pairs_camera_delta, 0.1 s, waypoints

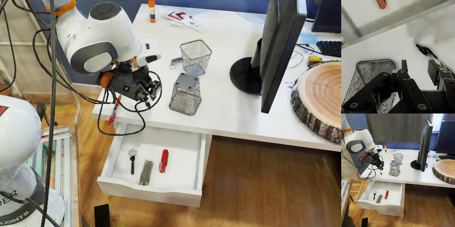R -73 -62 917, 22 50 84, -83 -36 43, 36. Camera 745, 0 -64 -77

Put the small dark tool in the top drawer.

position x=+10 y=-76 z=+50 rotation rx=+3.0 ry=+7.4 rz=+5.0 grip=+1
